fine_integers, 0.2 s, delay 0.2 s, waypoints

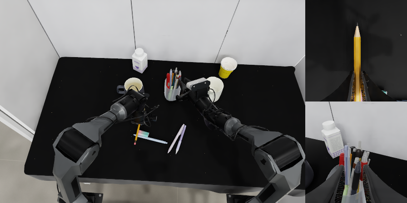R 455 -72 148, 86 45 -23, 44 -89 -10, 21. L 323 106 35, 8 -3 -100, -14 -99 2, 7. Camera -48 51 900, 48 0 -88, 2 -100 1
45537,-7171,14770,-21757,-4192,-16844,2059,32342,10628,3535,31034,-2095,1258,650

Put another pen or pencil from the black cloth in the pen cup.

41651,-6793,13906,-23312,-8083,-15849,2105,35122,8312,9932,29300,-2917,4874,0
